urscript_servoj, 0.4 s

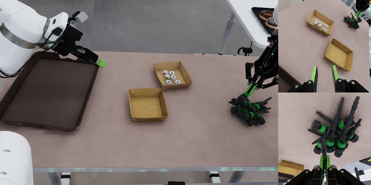R joints 32 -6 -27 -132 23 111 46, 423 -288 95, -27 39 -88, -78 -63 -3, 8. L joints 94 35 -99 -138 -27 139 67, 504 240 144, 7 -80 -60, -78 -42 47, 35. Camera -256 197 709, 73 -10 -67, -7 -99 8
servoj([0.5599, -0.1088, -0.4633, -2.2984, 0.3948, 1.9398, 0.8071]) # right
rq_move(231) # right
servoj([1.6411, 0.6092, -1.7354, -2.4017, -0.4742, 2.4182, 1.1742]) # left
rq_move(152) # left

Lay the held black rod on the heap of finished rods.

servoj([0.5390, -0.0953, -0.4856, -2.3019, 0.3904, 1.9145, 0.7744]) # right
rq_move(255) # right
rq_move(153) # left
